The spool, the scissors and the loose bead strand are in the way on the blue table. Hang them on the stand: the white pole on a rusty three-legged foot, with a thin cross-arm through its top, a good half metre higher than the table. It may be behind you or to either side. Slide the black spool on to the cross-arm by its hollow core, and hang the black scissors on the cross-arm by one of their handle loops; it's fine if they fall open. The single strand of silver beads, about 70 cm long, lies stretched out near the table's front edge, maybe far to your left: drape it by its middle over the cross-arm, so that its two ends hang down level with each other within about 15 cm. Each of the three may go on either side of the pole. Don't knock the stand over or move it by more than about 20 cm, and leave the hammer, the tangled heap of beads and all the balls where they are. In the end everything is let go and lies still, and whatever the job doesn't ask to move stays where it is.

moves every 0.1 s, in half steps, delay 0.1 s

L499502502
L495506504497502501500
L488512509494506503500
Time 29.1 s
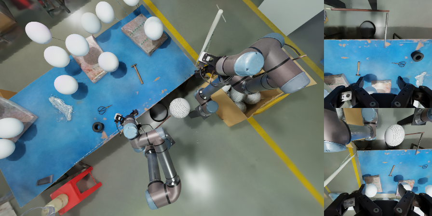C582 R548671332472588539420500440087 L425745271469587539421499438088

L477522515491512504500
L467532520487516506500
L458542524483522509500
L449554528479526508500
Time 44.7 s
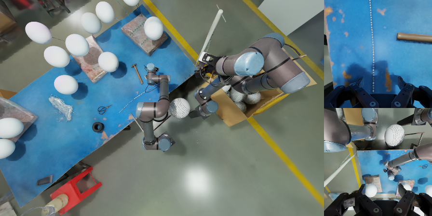C582 R548671332472588539420500440087 L458854377503600493450507586088

L232512367484496484500
L271512381486498485500
L249512352488496481500
L322510385490498485500
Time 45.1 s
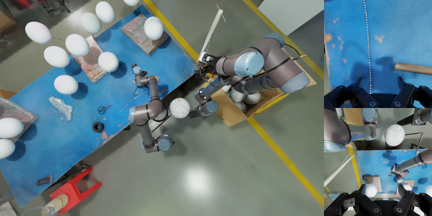C582 R548671332472588539420500440087 L434855366508599489449514585088

L325508376493496484500
L359506393494498487500
L397506418496498491500
L435506445497498494500
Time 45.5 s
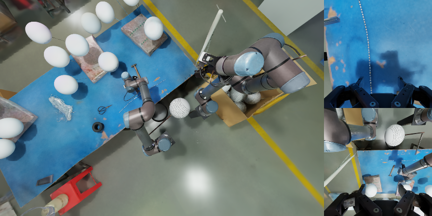C582 R548671332472588539420500440087 L410856350515598486449520584088

L465504468
L484504484
L492504490
L496504495
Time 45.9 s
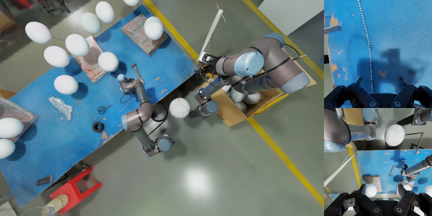C582 R548671332472588539420500440087 L406856347516598485449521583088

L499504497
hold
hold
hold
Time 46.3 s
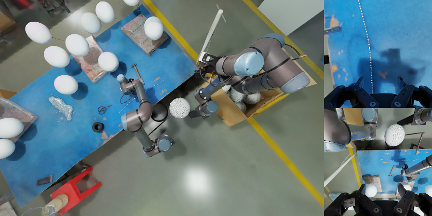C582 R548671332472588539420500440087 L406856346517597485449522583088

hold
L477500496502502501500
L412502480508502502500
L317504452515502506500
L215506408521504512500
L248506416517502510500
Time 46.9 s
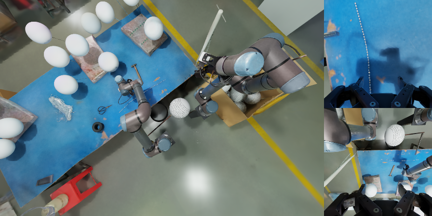C582 R548671332472588539420500440087 L393857343515598488450518584088

L308504431511502509500
L270504394513502513500
L219504346513504517500
L257502361511504516500
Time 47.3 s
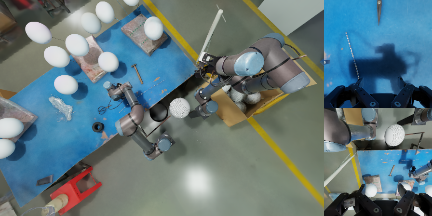C582 R548671332472588539420500440087 L368857334512599493450512586088

L315502388509502512500
L304502363508502514500
L301500345507502516500
L336500368506502513500
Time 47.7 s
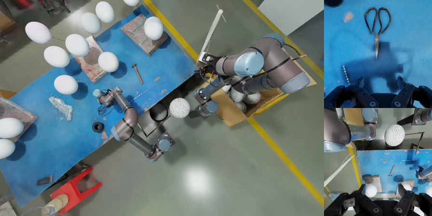C582 R548671332472588539420500440087 L338858316505600498450504587088

L361500381505502512500
L410500421502500508500
L445500451
L470500473
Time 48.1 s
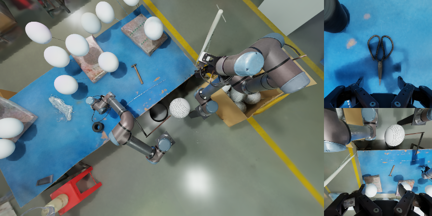C582 R548671332472588539420500440087 L324858304501600500451501587088

L485498486
L491498492
L495498497
hold
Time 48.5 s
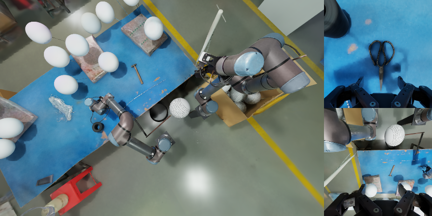C582 R548671332472588539420500440087 L321858301500600500450500587088

hold
hold
hold
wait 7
R487508490499506497500
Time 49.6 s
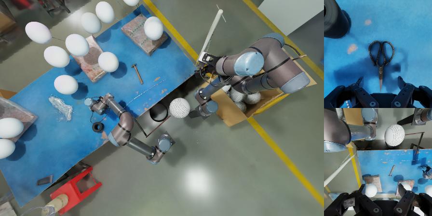C582 R548671332472588539420500440087 L321858301500600500450500587088

R450532466497520494500
R395574438495542485500
R332632422492568479500
R350620435493560480500
R315678451491576476500
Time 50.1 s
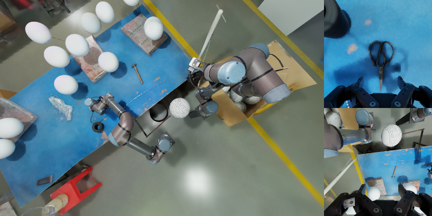C582 R535681324485590541410504456087 L321858301500600500450500587088

R361644471492558482500
R335704496490574478500
R376662506491558483500
R361718532492572479500
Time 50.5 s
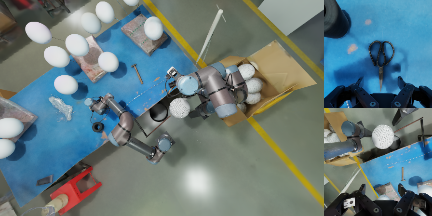C582 R516700321504592539402511482087 L321858301500600500450500587088

R398672531493556484500
R395712552492564482500
R410722565492566482500
R432680555493552484500
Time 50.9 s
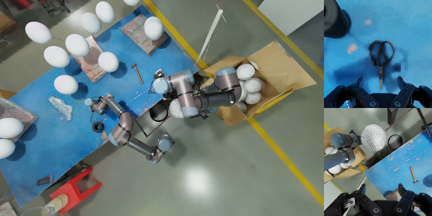C582 R504720325518592534402518504087 L321858301500600500450500587088

R452650550494542487500
R472598535496528491500
R485560521499516495500
R493532512499508497500
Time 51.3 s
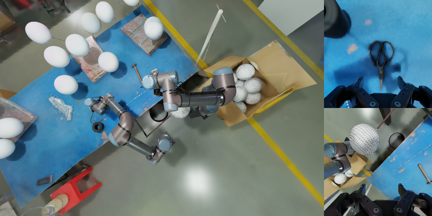C582 R497740331530592527406524523087 L321858301500600500450500587088

R497516505
R499508502
R499504502
R500504500
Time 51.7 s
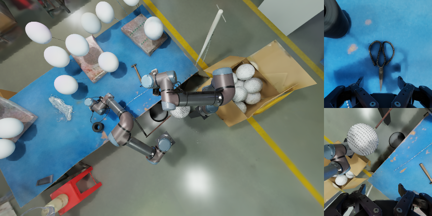C582 R497742332530592527406524524087 L321858301500600500450500587088

hold
hold
hold
R491504499500502500500
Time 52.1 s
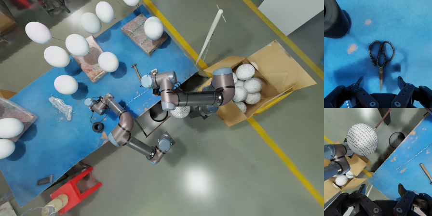C582 R497743332531591526406524524087 L321858301500600500450500587088

R469522498500506504500
R436552495499512506500
R395588494497520512500
R358628493497528517500
R325668494495534520500
